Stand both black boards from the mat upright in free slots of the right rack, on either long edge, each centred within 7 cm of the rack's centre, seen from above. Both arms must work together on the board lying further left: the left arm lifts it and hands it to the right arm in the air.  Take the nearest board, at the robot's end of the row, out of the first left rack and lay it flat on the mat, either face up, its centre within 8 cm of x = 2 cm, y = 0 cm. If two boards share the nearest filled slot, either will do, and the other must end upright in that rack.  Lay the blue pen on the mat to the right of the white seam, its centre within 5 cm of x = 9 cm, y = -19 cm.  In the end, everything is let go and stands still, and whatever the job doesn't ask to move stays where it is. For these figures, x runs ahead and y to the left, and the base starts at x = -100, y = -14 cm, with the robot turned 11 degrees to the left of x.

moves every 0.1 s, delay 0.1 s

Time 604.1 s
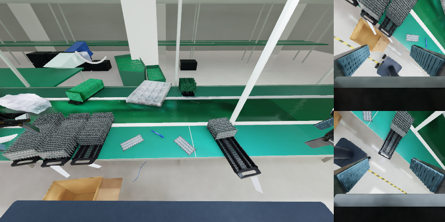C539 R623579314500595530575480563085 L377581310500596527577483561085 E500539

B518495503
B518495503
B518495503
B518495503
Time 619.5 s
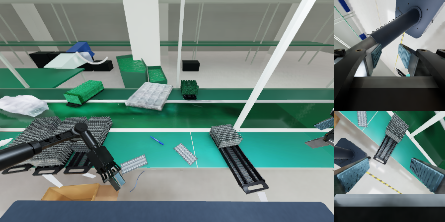C539 R624581313500595530576480562085 L445656298563551442505573569039 E500539

hold
L502500497499500498500
L509497488496500495500
L517493478493499490500
L524488470490498485500
L529482465487497482500
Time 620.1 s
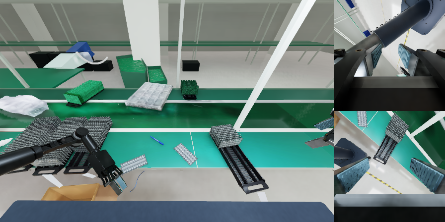C539 R624581313500595530576480562085 L450654292569539439513577563039 E500539

L531477463484495479500
L530471466482492477500
L528468471481489476500
L524467481480485475500
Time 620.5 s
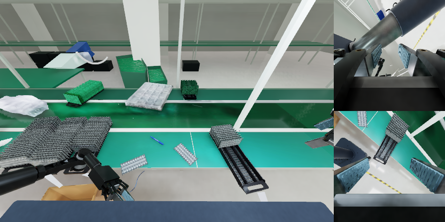C539 R624581313500595530576480562085 L463643277581500442534582546039 E500539

L517469489479481476500
L511474499478478479500
L503483508477476482500
L496493513477474485500
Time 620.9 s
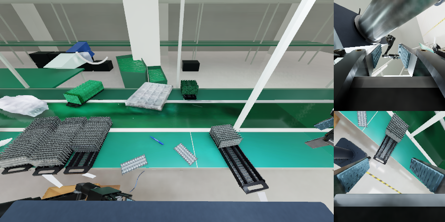C539 R624581313500595530576480562085 L470631274587457475550580534039 E500539

L490503514478473488500
L485513514479474492500
L482521511480476496500
L480525507482478499500
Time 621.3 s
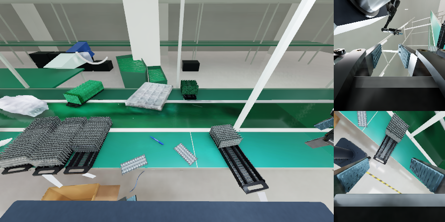C539 R624581313500595530576480562085 L466632280580443519551581530039 E500539

L480527502484481500500
L482525500486485501500
L487519498490489502500
L492511499495494501500
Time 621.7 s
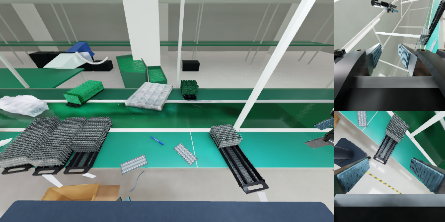C539 R624581313500595530576480562085 L457643282568452555542587524039 E500539

L497504499
hold
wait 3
L499503504499498501500
L495511516498494503500
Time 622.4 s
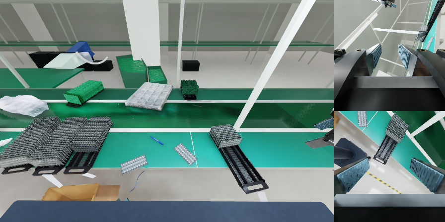C539 R624581313500595530576480562085 L456645282566455560541589522039 E500539

L490522529496489506500
L485531538494486508500
L479539544492483510500
L474545545490482511500
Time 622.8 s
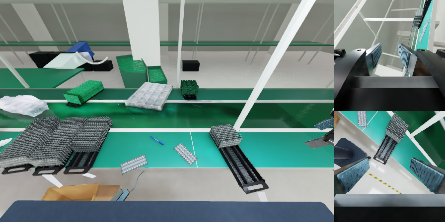C539 R624581313500595530576480562085 L450656295558466574528594522039 E500539

L471548541489482510500
L470549535489483510500
L472546528488485509500
L475540520489488507500
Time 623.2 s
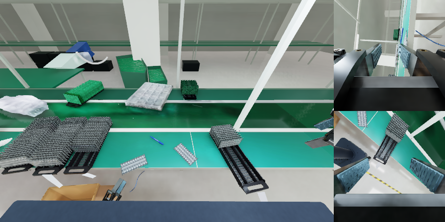C539 R624581313500595530576480562085 L438676312540487591507599511039 E500539

L480531513492491505500
L488518507495495503500
L496506502
hold
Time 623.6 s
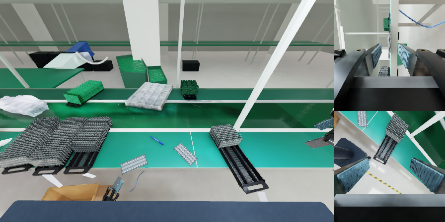C539 R624581313500595530576480562085 L431687317530499595500600501039 E500539

hold
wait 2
L504501512
L511501533
L512499537
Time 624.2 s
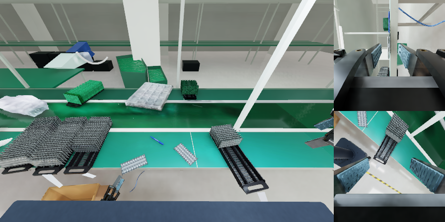C539 R624581313500595530576480562085 L432688322530500596500600500039 E500539

L506498519
L502499504
hold
hold
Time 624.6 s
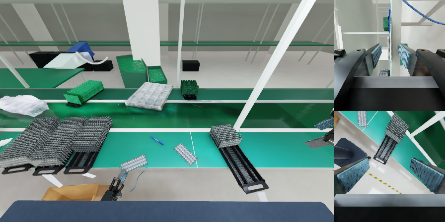C539 R624581313500595530576480562085 L434687329530499596500600501039 E500539

hold
L500500500500500500461
L500500500500500500461
L500500500500500500472
L500500500500500500492
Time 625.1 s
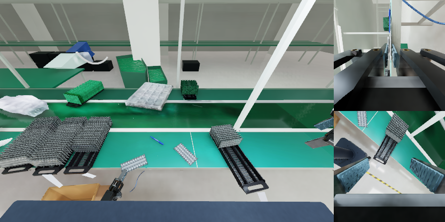C539 R624581313500595530576480562085 L434687329530499596500600501009 E500539

hold
hold
hold
L500497500
L500494500
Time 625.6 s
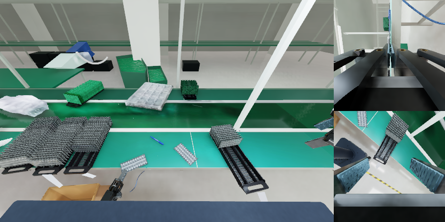C539 R624581313500595530576480562085 L434687329530499596500600501002 E500539

L499483500
L500472500
L499464500
L498460500
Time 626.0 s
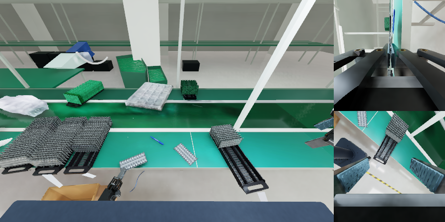C539 R624581313500595530576480562085 L435678329530499596500600501002 E500539

L498477500
L499494500
hold
hold
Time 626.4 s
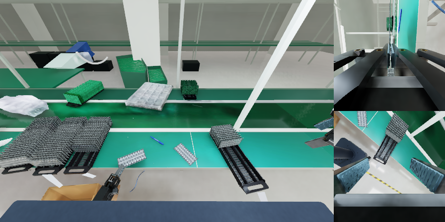C539 R624581313500595530576480562085 L435670329529499596500600501002 E500539

hold
L502500501
L507501506499501498499
L514501511498504496499
L521500516497506494499
L527499521496507492499
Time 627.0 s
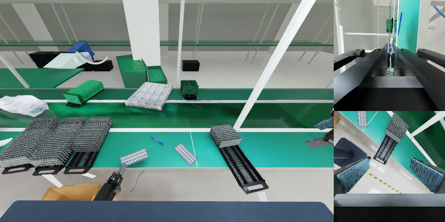C539 R624581313500595530576480562085 L439671332533501594504600498002 E500539

L534499524495508491499
L539497526494510491499
L543495527492512491499
L545493527491512491499
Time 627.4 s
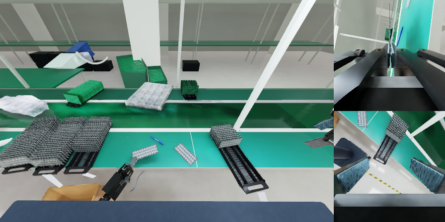C539 R624581313500595530576480562085 L454670342546504589516598488002 E500539

L547491526490512491498
L548489524489513491498
L549487522488514492499
L547487519487513494499
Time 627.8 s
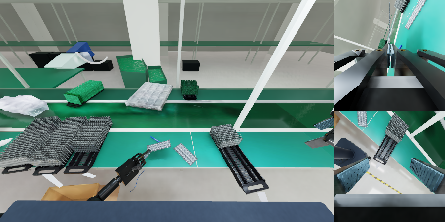C539 R624581313500595530576480562085 L474667353563510577526591467002 E500539

L544486516486513496499
L540484512485512498499
L536483509485511500499
L531485506485510501499
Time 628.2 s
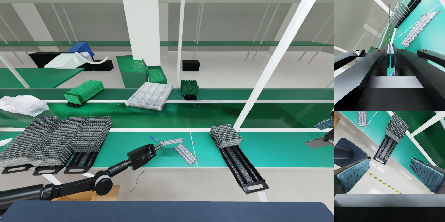C539 R624581313500595530576480562085 L493661359576522561522579443002 E500539

L525485504485509503499
L519485502485508505499
L513485500486506506499
L507487498487504507499
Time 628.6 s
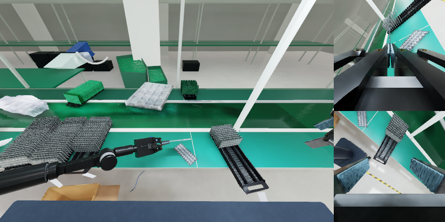C539 R624581313500595530576480562085 L502655361581539544511563423002 E500539

L502488499489502509498
L498489499490501509498
L495490498491500509498
L493490499492499508498
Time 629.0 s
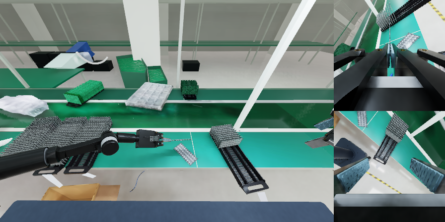C539 R624581313500595530576480562085 L503651360577553534503551414002 E500539

L491491499494499508498
L491492499494498507498
L492494499496498506499
L494495500497498504498
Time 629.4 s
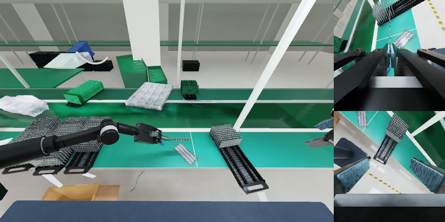C539 R624581313500595530576480562085 L500647360570565530500541409002 E500539

L497497500
hold
hold
hold
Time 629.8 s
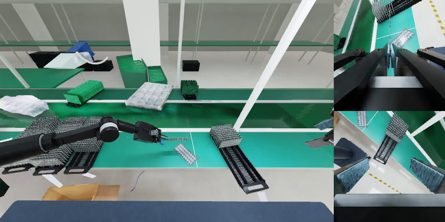C539 R624581313500595530576480562085 L498645360567568529501538408002 E500539

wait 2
R500500502
R499500507500499498500
R497500514500498496500
R494500520500497495500
R491501526500497494500
R487503532499496493500
